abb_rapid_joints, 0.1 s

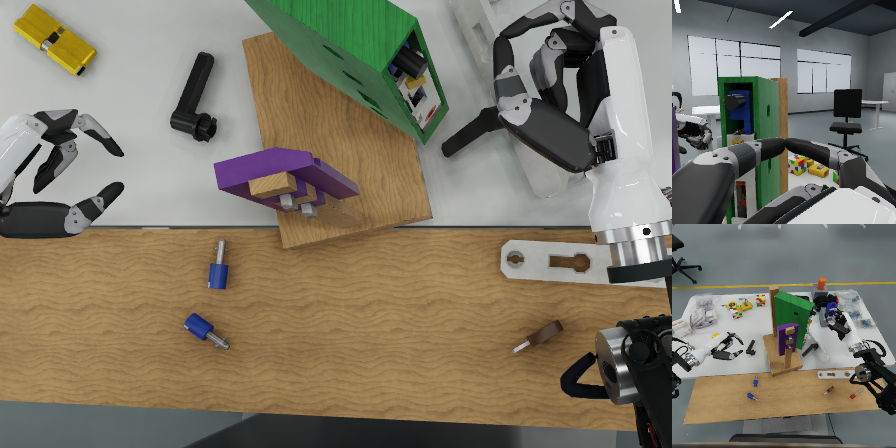R joints 19 -15 54 76 -43 -7 20, 491 -131 287, 36 89 28, 93 -37 -1, 0, tips -3 126 200, -3 147 204, -13 120 143, -34 125 144, -52 130 146. L joints -6 42 -57 -92 79 0 -10, 385 184 190, 11 -89 -44, 98 2 20, 22, tips 11 114 205, 12 157 210, 20 119 144, 41 125 145, 59 131 146. Camera 317 -162 859, 6 22 -97, 12 -97 -21
T_ROB_R: MoveAbsJ [18.7,-15.2,54.1,76.0,-42.9,-7.0,19.9], vmax, fine, tool0;
T_ROB_R: g_MoveTo 0.0;
T_ROB_R: Set_thumb [-3.4,126.4,199.8];
T_ROB_R: Set_index [-3.5,147.5,203.8];
T_ROB_R: Set_middle [-12.8,120.2,143.4];
T_ROB_R: Set_ring [-33.8,124.5,144.4];
T_ROB_R: Set_little [-51.9,130.4,146.2];
T_ROB_L: MoveAbsJ [-5.8,42.0,-56.6,-91.8,78.9,0.3,-10.4], vmax, fine, tool0;
T_ROB_L: g_MoveTo 22.3;
T_ROB_L: Set_thumb [10.8,113.8,205.3];
T_ROB_L: Set_index [12.2,157.0,209.9];
T_ROB_L: Set_middle [20.2,119.3,144.0];
T_ROB_L: Set_ring [40.6,125.4,144.9];
T_ROB_L: Set_little [58.5,130.7,145.6];

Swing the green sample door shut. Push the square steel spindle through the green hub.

T_ROB_R: MoveAbsJ [27.1,-18.7,51.9,65.6,-43.7,3.1,19.4], vmax, fine, tool0;
T_ROB_R: Set_index [-3.5,147.3,203.7];
T_ROB_L: MoveAbsJ [-9.6,45.6,-55.3,-86.9,84.2,-2.7,-13.7], vmax, fine, tool0;
T_ROB_L: g_MoveTo 18.9;
T_ROB_L: Set_thumb [10.8,113.7,205.4];
T_ROB_L: Set_index [12.2,157.1,209.9];
T_ROB_L: Set_middle [20.2,119.3,143.8];
